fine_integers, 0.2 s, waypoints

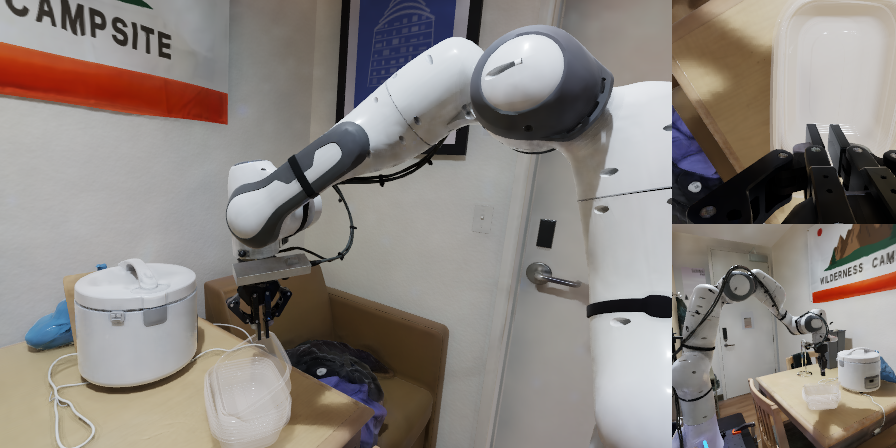R 599 0 198, -4 -9 -100, 45 89 -10, 12. Camera 86 462 548, 59 -79 -17, -79 -60 7
59948,25,19788,-7330,-30343,1507,1191

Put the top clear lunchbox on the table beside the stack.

58936,-700,19234,-7416,-29637,4501,3339
